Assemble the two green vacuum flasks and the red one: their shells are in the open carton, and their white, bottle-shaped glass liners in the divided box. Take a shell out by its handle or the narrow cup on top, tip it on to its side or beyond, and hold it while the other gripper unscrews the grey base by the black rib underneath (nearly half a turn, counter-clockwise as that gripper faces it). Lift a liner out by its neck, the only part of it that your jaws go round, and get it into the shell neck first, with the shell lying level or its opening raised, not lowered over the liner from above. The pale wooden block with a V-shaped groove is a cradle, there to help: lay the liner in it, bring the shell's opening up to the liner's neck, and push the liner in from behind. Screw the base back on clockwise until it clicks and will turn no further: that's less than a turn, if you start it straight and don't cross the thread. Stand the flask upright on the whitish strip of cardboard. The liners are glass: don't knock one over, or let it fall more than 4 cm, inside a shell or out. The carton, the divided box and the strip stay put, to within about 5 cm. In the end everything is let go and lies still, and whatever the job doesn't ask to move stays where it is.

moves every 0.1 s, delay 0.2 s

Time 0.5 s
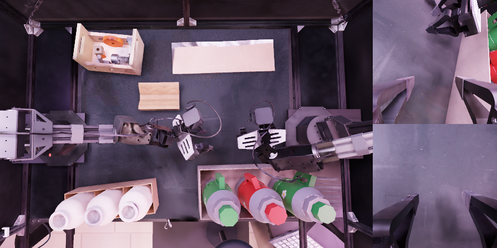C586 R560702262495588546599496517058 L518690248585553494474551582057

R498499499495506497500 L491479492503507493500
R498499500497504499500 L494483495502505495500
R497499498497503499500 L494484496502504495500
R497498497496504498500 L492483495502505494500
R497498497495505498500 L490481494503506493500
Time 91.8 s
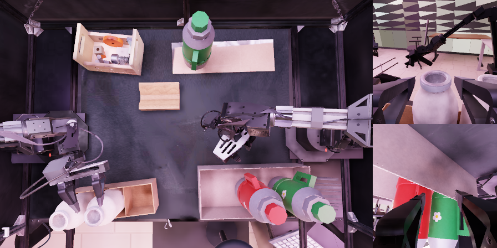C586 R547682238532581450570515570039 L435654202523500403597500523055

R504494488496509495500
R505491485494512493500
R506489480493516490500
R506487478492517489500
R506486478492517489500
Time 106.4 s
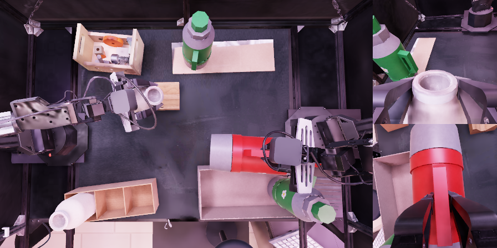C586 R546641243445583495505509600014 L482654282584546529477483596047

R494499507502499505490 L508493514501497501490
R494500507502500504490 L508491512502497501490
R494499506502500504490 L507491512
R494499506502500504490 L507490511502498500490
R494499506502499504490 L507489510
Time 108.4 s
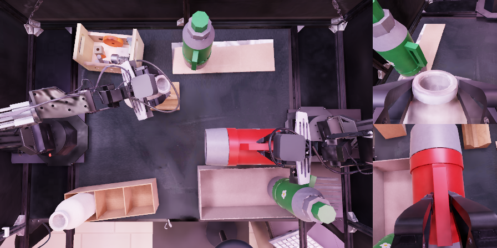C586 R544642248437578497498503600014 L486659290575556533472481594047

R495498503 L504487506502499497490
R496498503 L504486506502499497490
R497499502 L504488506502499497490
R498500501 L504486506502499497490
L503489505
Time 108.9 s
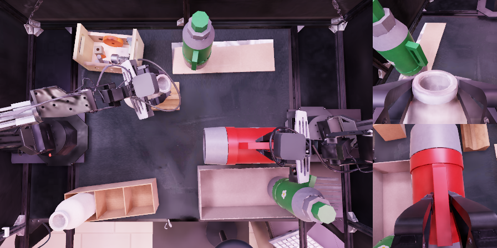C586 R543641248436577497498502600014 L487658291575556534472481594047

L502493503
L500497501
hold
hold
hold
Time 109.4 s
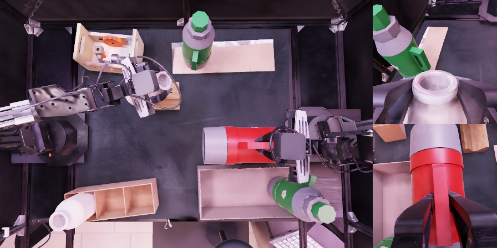C586 R543641248435576497498502600014 L487656292576555535471480594047

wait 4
L502504501
L504509500
L506515500500500503490
L508520500501500506490
L509521499500501508490
L511518497500501507490
L512517495500501507490
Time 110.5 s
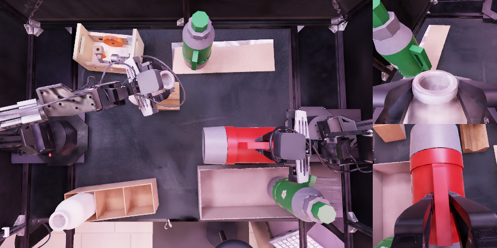C586 R543641248435576497498502600014 L490661294573558537470479593047

L509513496500501506490
L510513496500502507490
L511513496500501508490
L513515496500501509490
L513515495500502510490
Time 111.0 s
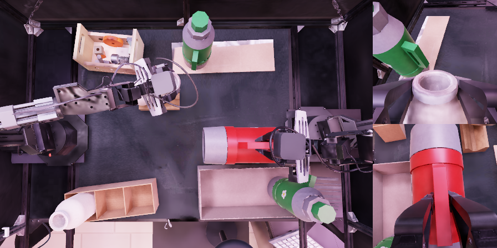C586 R543641248435576497498502600014 L493665294568563537471477593047

L513515495500502510490
L510512495500501508490
L510512495500501508490
L510513495500502509490
L511516495500501510490
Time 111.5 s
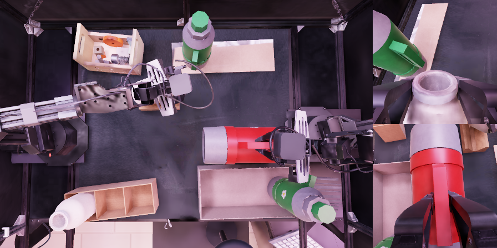C586 R543641248435576497498502600014 L499671294559572536475474593047

L511516495500501510490
L511515494500502510490
L508511495500502508490
L507511495500501508490
L507514495500501509490
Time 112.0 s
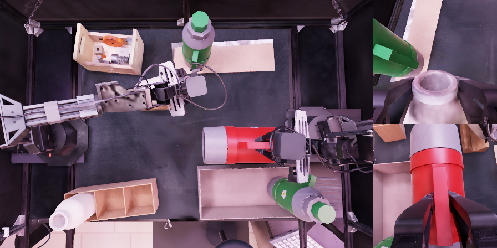C586 R543641248435576497498502600014 L503676294550579535478472593047

L509515494500502510490
L509515494500502510490
L508515494500502510490
L506511495500501507490
L505512495500501507490
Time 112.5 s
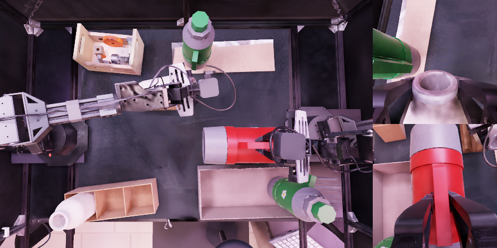C586 R543641248435576497498502600014 L506682294540585535482470594047

L505513495500501509490
L505515494500502510490
L505515494500502510490
L505515495500502510490
L504511495500502508490
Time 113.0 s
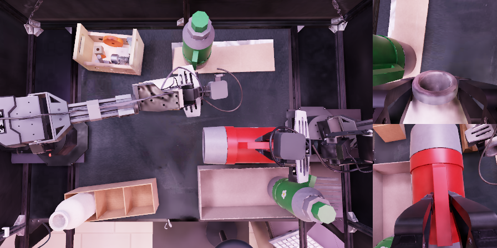C586 R543641248435576497498502600014 L509688294530589535486468594047

L503511495500501508490
L503513495500501509490
L503515495500502510490
L503516495500502510490
L503515496500502510490
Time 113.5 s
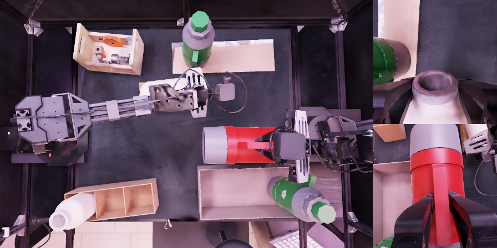C586 R543641248435576497498502600014 L511695294517592534490467594047

L501511496500501508490
L500511497500501508490
L500513497500501508490
L500516496500502510490
L501516496500502510490
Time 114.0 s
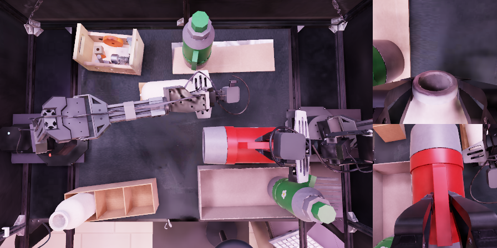C586 R543641248435576497498502600014 L512701294508594534494467594047

L500511496500501508490
L499506496500501505490
L498502497
L498501498
L498500498500501502514
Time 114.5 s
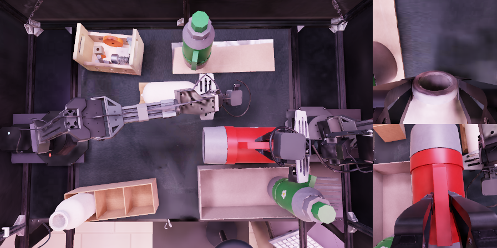C586 R543641248435576497498502600014 L513705293500594533498467594047

L498501498500501501511
L497501498500501501510
L497500498
L496500498
L497499498
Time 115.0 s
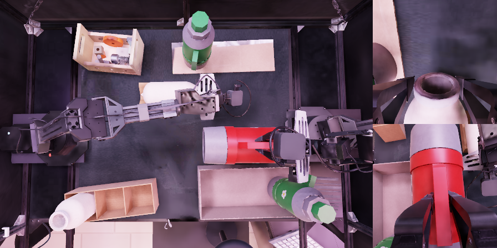C586 R543641248435576497498502600014 L513705293500594534498466594057

L498498498
L499492498
L500485495
L501481493
L503482493
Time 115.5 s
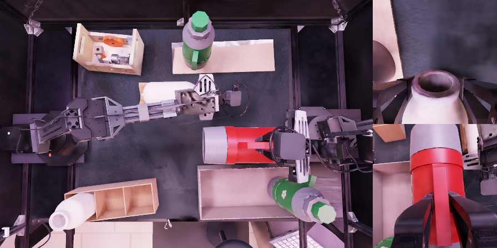C586 R543641248435576497498502600014 L512706293497594533499467594057

L504480494500502497500
L504477495500503496500
L502475495499503496500
L501476494499504497500
L499480496500503497500
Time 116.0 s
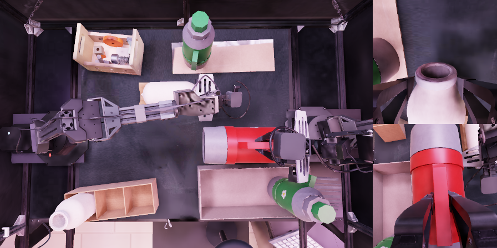C586 R543641248435576497498502600014 L512699291499594533501467594057

L497481498500506496500
L494482500500509494500
L494482502500511493500
L495487502500507494500
L494489504500508493496
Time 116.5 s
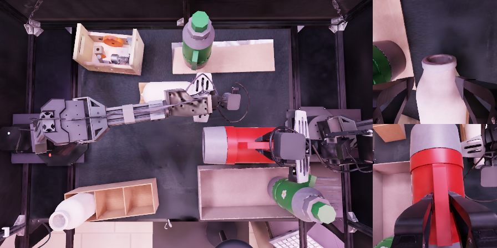C586 R543641248435576497498502600014 L510692290509594533511466594057

L491491506500511492500
L491488507501511491500
L491488507501512490500
L490489506502513488500
L492491504502510490500
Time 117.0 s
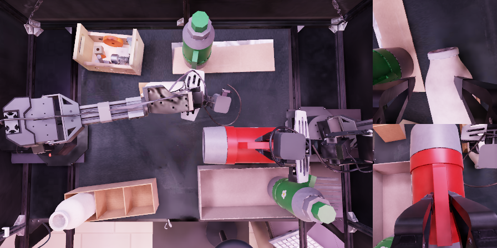C586 R543641248435576497498502600014 L506688292524592532522463590054

L492491503502511489495
L491491501503514488495
L493493503503509490500
L493494502503509489500
L492495499505512488500
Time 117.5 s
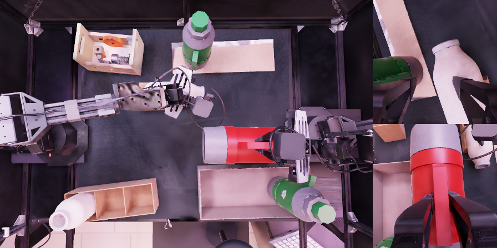C586 R543641248435576497498502600014 L502683293546584529533453582049

L491492498507514485495
L491492497507514484495
R498502502 L491493494508513484495
R496504504 L491493494509512484500
R494507507 L492496492509512486500
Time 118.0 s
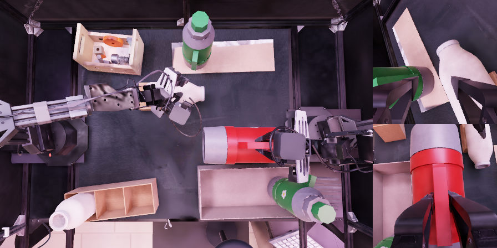C586 R542641248435576497498502600014 L498678291567569527538437567044

R492509509 L493497492508511488500
R492508507 L494500494506508491500
R492508508 L495501492506507491495
R492510507 L495501492506507491495
R492510508 L495502491506506491500
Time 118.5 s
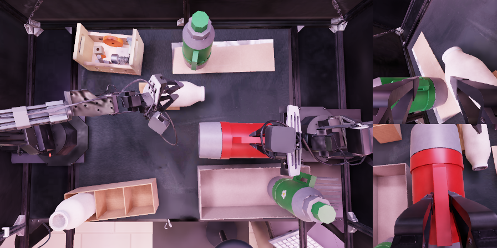C586 R539645252436576498498502600014 L495674287583552523536421549041

R491510508 L495502491506506491500
R491510509 L495503489506506490500
R491509508 L496502488507506490500
R492509508 L496503487507506491495
R492509508 L496504486506506492495
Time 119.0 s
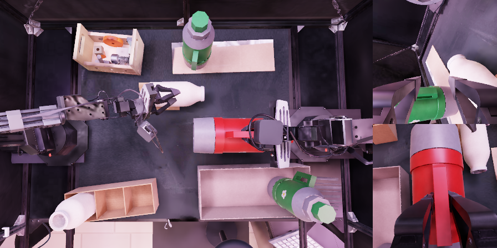C586 R535649256436577498498501600014 L493672282592534518527409531037

R492509508 L497504483506507492500
R494506505 L498505487504505494500
R495505504 L498507487503504495500
R494504504 L498510487504504496500
R494505505 L499510486504504496500
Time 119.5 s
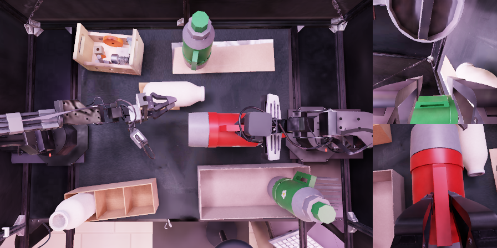C586 R532652259436577498498501600014 L492669277597521513518404520034

R495505505 L499512487503504497500
R496504504 L499510489502503497500
R496504503 L499510490502503498495
R496503502 L499511490502502498495
R497503502 L499512491501502499500
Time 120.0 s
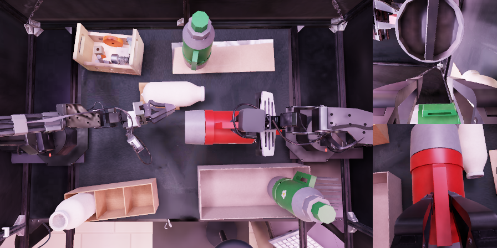C586 R529655262436577498498501600014 L491669271599511508510401509031

R497502502 L499512492501502499500
R498502502 L500512494501502500500
R498501501 L500512493501502500500
R498502501 L500512493
R498501501 L499513494500501501500
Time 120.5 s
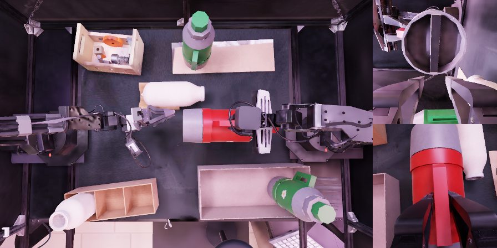C586 R528656263436577498498501600014 L491668268600506505506400504029

R498501501 L499513495500501501500
R499501500 L499512496500501500500
R499500500 L500511496
R499500500 L500512496
R499500500 L500512495499501501500
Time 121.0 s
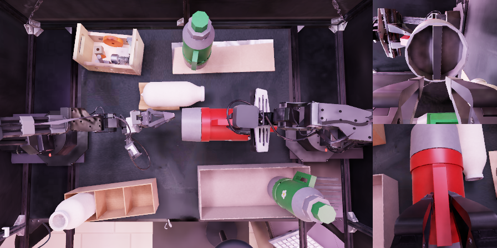C586 R527657263436577498498501600014 L491668266600503503503400501029

R498500500 L499513496
R498500501 L500512496500501501500
R499500501 L499513495
R499500501 L499512495500501501500
R499500501 L499512495
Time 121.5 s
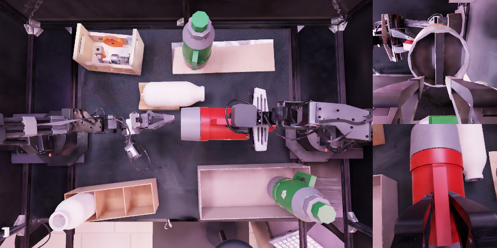C586 R527658264436577498498501600014 L491668264600501501501400499029

L500512498500500501500
L500513498
L499513499498500503500
L499512500498500503500
L499512500498500503500
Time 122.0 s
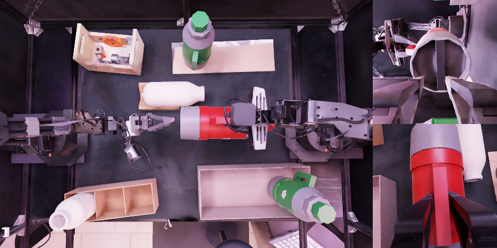C586 R526658264436577497498502600014 L491668263600500500500400497029

L500511501498499502500
L500509500
L500506500
L500503500
L500502499
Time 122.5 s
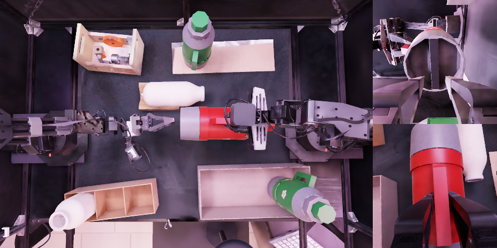C586 R526658264436577497498502600014 L491671263600501501501400499029

hold
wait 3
L507498499
L513498498499500500500
L517495498
L516495498
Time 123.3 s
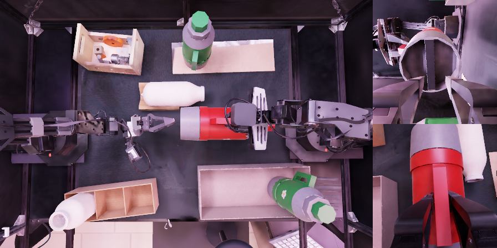C586 R526658264435576497498502600014 L493672262600502500502400500029

L514494499
L512494500499500499500
L512494500
L511494500
L510495499
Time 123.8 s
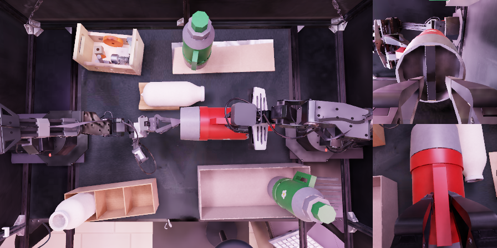C586 R526658264435576497498502600014 L497671262600503500503400501029

L509495500
L507495501
L505495502
L504495501
L504494501
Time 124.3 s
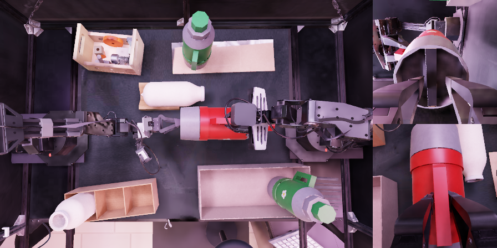C586 R526658264435576497498502600014 L499671262600503500503400501029

L504494501
L504495501
L503496501
L501498500
hold
hold
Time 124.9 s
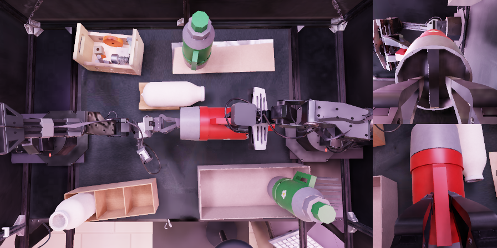C586 R526658264435576497498502600014 L500670262600502500502400501029

hold
L500500500500500500471
L500500501500500500471
L500500500500500500485
L500500500500500500488
L500500500500500500488
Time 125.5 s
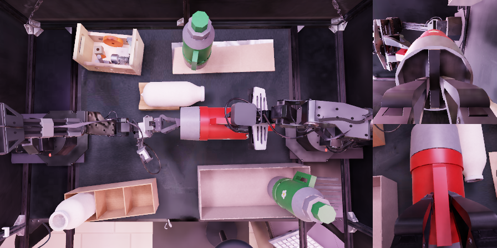C586 R526658264435576497498502600014 L500670262600502500502400501013

L500499500500500500488
L500500500484500500490
L500499500467500500490
R501500500 L500499501453500500490
L500498501447501500490
R502500500 L500497501444501500490
R502500500 L500496502444500500490
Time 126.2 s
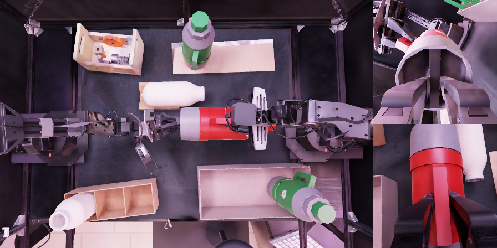C586 R527658264436577497498502600014 L500671262600501500501421561013

R502499500 L500495502444500500490
R503500500 L499495502444500500490
R502499500 L499495504444500500490
R503500500 L500495504445500500490
R503500500 L500496505445499500490
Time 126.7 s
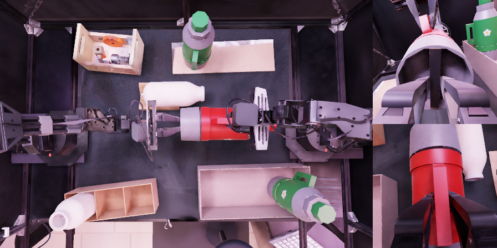C586 R527658264435576497498502600014 L500672261600501499501495600013

R503501500 L500497504445499500490
R503502499 L500497504444499500490
R502501499 L500498504444499500490
R502502499 L500500506449499500490
R502502499 L500500506453499500490
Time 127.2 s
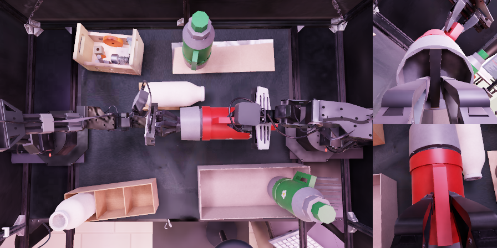C586 R528657265435576498499502600014 L500671261600500500500584555013

R501501499 L499501506472499500490
R500501498 L500501506490499500490
R502501498 L496500505
R505501498 L493501505
R508502499 L487500505
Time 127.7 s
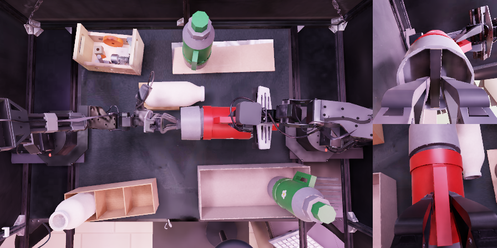C586 R529658265435576498499502600014 L500671261600499500500597523013

R511502500 L483499506
R511502502 L480497506503499500490
R508502502 L486497504503499500490
R506503503 L486497504504500500490
R505505504 L484497504504500500490
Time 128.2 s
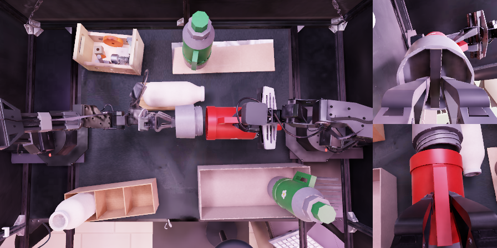C586 R533658265435576497498502600014 L495670262600500501500597524013

R506505506 L481497507505499500490
R506506506 L481496507505499500490
R506506505 L481497506505500500490
R505505506 L481498506505500500490
R503503504 L486499505504500500490
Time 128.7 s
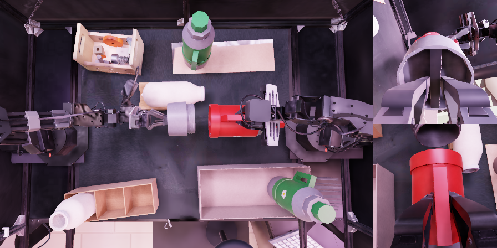C586 R535660267435576497498502600014 L488668264600499501500596527013

R502504504 L486500504504500501490
R502505504 L484499504505500501490
R503507506 L481499507506499501490
R503507508 L481500508505499501490
R503507507 L481500508505499500490
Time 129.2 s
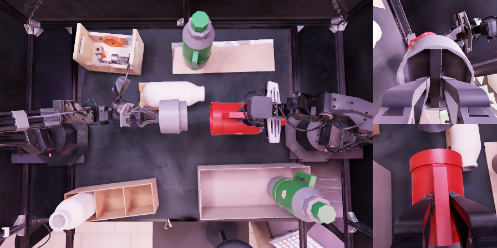C586 R536661269435576497497501600014 L483667266600499501501595531013

R503506507 L481501508505499501490
R503507506 L481501507505500501490
R503507507 L482500506506500501490
R502505504 L486502504504500501490
R501506504 L487503504504500500490
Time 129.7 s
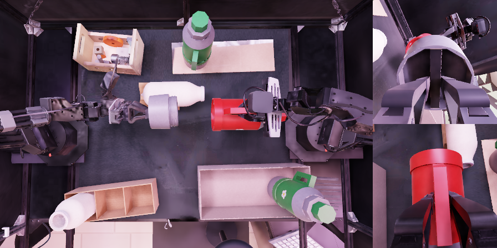C586 R537663273435576497498501600014 L476665270600499502500593537013

R501507505 L485505505505500501490
R501508506 L482504508505499501490
R502509507 L482504508505499501490
R502509506 L482505507505499501490
R501509506 L482505507505500501490
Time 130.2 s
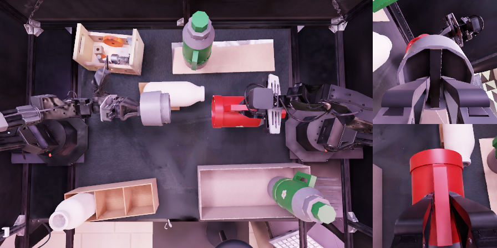C586 R538666275435576498498501600014 L470665272600499502500591542013

R501509506 L482505507505500500490
R502510506 L482505507505499500490
R501507504 L487504504504499501490
R501507504 L488507503504500501490
R501509505 L487509504504500501490
